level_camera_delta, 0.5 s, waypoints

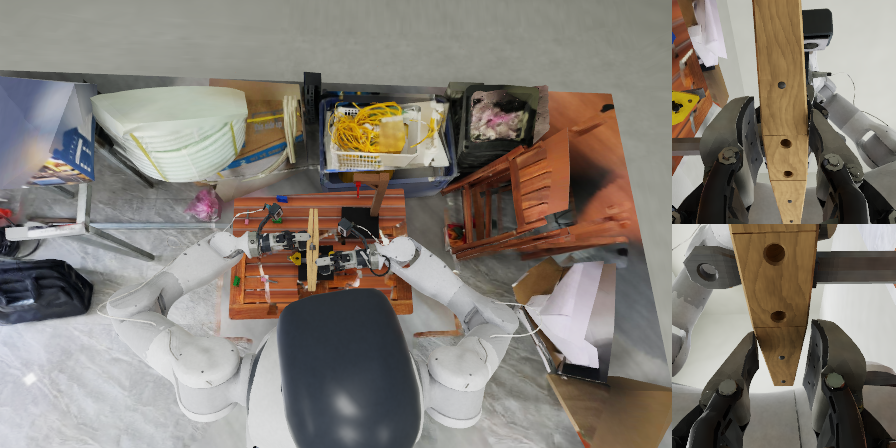R -47 1096 224, -99 0 -13, 0 100 0, 31. L -82 1095 304, 99 2 13, 3 -100 -3, 33. Camera 1325, 0 95 30, 100 0 0

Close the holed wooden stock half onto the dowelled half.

R500500500500500500482 L503500500500500500485
